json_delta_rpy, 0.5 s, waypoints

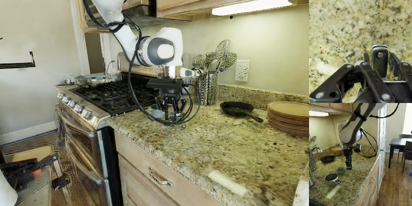R 597 74 48, -2 -3 -100, -57 82 -1, 36. Camera 216 -484 341, 46 83 -32, 87 -49 -4

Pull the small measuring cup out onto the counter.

{"arm": {"position": {"x": -2.5, "y": 1.1, "z": 1.4}, "rotation": {"roll": 0.1, "pitch": 0.7, "yaw": 0.1}}}
